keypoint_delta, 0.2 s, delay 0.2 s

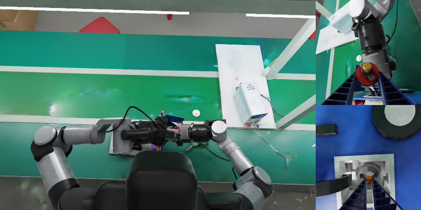R 30 1073 322, -93 36 7, -7 0 -100, 11. L 84 925 296, 74 63 24, -9 44 -89, 41. Camera 1227, 1 91 41, 100 -1 0

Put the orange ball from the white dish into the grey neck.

R491503500500500489501500512 L500500500503482537496518463
